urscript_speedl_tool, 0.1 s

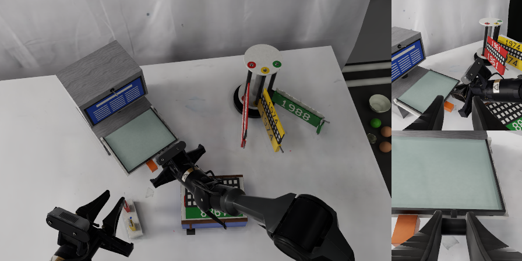R -102 852 386, -54 49 68, 79 0 62, 22. L -178 643 191, 38 29 88, 91 3 -41, 27. Camera 944, -2 88 47, 100 2 0

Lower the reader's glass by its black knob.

speedl(in_tool([-0.005, 0.002, 0.002, 0.00, 0.00, 0.00]), a=5) # right
rq_move(168) # right
speedl(in_tool([0.000, 0.000, 0.000, 0.00, 0.00, 0.00]), a=5) # left
rq_move(182) # left
